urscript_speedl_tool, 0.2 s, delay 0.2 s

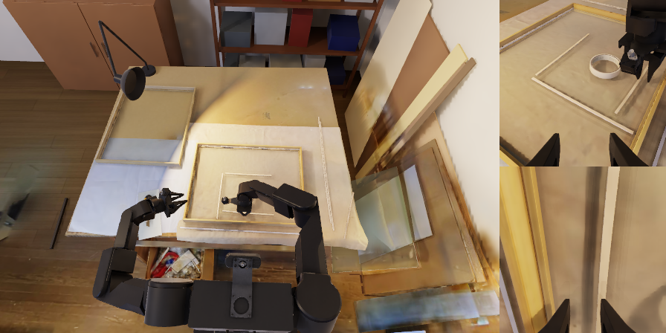R -17 1293 550, -1 99 -17, 8 17 98, 21. L -287 1144 552, 80 35 49, 52 0 -85, 33. Camera 1330, 0 85 53, 100 -1 0

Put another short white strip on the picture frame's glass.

speedl(in_tool([-0.017, 0.028, 0.013, -0.12, 0.00, 0.01]), a=5) # right
rq_move(199) # right
speedl(in_tool([0.000, 0.000, 0.000, 0.00, 0.00, 0.00]), a=5) # left
rq_move(167) # left
